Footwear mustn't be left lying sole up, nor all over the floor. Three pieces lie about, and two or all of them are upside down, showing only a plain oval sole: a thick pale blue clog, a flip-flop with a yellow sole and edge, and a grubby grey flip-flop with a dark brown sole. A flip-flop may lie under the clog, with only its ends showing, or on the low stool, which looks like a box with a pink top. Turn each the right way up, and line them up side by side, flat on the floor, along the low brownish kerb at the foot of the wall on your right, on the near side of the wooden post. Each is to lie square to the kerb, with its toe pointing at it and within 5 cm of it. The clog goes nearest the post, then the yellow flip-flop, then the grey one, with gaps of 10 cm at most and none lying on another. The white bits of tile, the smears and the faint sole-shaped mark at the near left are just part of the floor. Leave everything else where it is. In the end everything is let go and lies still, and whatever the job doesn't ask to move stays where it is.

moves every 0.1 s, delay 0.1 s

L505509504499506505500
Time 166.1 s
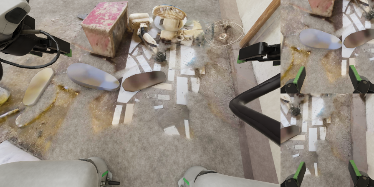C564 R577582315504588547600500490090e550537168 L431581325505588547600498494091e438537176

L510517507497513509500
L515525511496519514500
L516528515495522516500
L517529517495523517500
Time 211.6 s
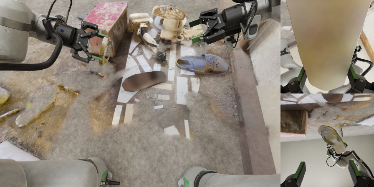C564 R540597362409542503494495400090e562518261 L464601349592538491524462589084e433514257

R486474494507501515500 L542491508489494490490
R489477495507501513500 L534495506491495492490
R489477495507501513500 L535496507490495492490
R488476495507502514500 L536497508489495491490
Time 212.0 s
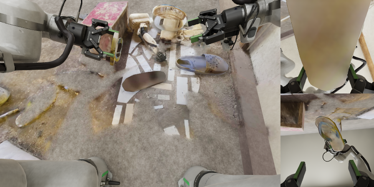C564 R538594360406533503495495400090e562518260 L476598350595529492518468593084e434514258

R486475494507502515500 L541496510487495490490
R489478496507502513500 L533500509489497492490
R489477496507502513500 L535501509489497492490
R488476496507502513500 L536500511488497491490
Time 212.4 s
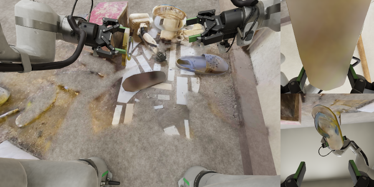C564 R535591358403525503496496400090e562517260 L488595352598519492513477596084e436514259

R486475495507502514500 L542498512487497490490
R489478497507503512500 L533500510489497492490
R487478497507503513500 L535500510489498492490
R487477497507503513500 L533500511488498492490
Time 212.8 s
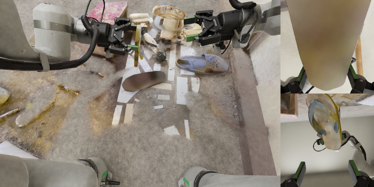C564 R531589357402517503496496400090e562517259 L499593353599510492509486599084e438515262

R486477497507503513500 L533499511488498492490
R487478497507503512500 L531501511489498493490
R491480498507503511500 L523502511492499495490
R489481499507503509500 L513504510495499497490
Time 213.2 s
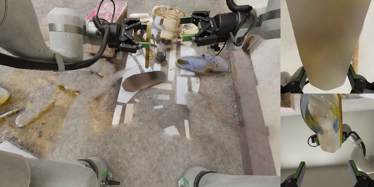C564 R527586355400510503497497400090e562517259 L509591354600501492508494600084e440516265

R488481501507504508500 L505504510496499498490
R487481501506504507500 L501504510497499499490
R487482501506504507500 L500504510
R488483502506504506500 L500504510
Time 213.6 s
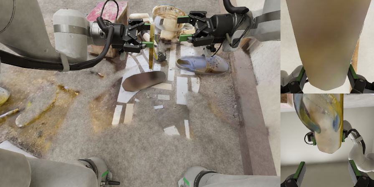C564 R524585354400506503497498400090e562517258 L510591354600500492508495600084e440516266

R489484503506504506500 L500504509
R489485504506504505500 L500504509
R489486504506504505500 L500504508
R492487505506505504500 L500504507
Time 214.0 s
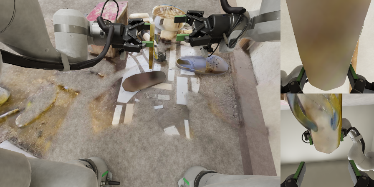C564 R521584354400504502498498400090e562516257 L510591355600500492508496600084e440517266

R494488505506505504500 L500503507
R497488505505505504500 L500503506
R498487505505505504500 L499502505
R498488505505505504500 L499502504
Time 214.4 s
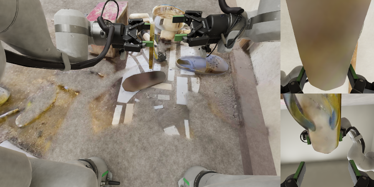C564 R520584353400504502498498400090e561516257 L510592356600500493507497600084e440517267

R498488506505505504500 L499501503
R498488506505505504500 L499501503
R498488506505504504500 L499501503
R498488506506504504500 L499501503
R498487506506504504500 L499501503
R498487506506504504500 L499501503
R498487506505504504500 L499501502
R498487506505504504500 L499501502
R498487506505504504500
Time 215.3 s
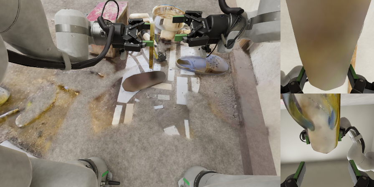C564 R520584353400504502497498400090e561516257 L510592357600500493507497600084e441517268

R498487506505504504500
R498487506505504504500
R498490503505504503500
R499494501503503502500
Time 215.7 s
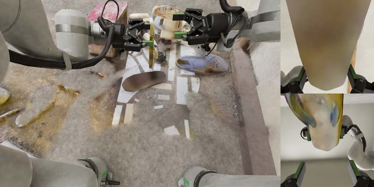C564 R520581355400501505495501400090e561516256 L510592357600500493507497600084e441517268

R500497500
hold
hold
hold
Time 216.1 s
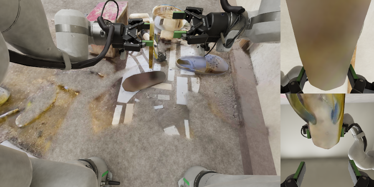C564 R520581355400500506494501400090e561516255 L510592357600500493507497600084e440517268

hold
hold
hold
hold
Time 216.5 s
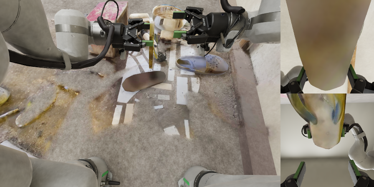C564 R520581355400500507493502400090e561516255 L510592357600500493507497600084e440517268

hold
hold
R486502500
R474503501
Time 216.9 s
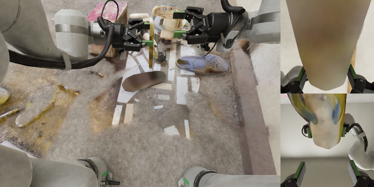C564 R519581355400500507493502400090e561515255 L510592357600500493507497600084e440517268

R474503500
R471503499
R474503500
R478502500
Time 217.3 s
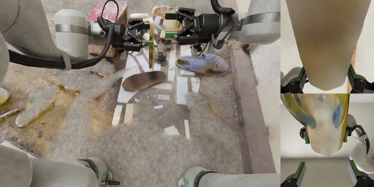C564 R511582355400500507493502400090e560515254 L510592357600500493507497600084e440517268

R481502501
R484502501
R487502501
R489501501
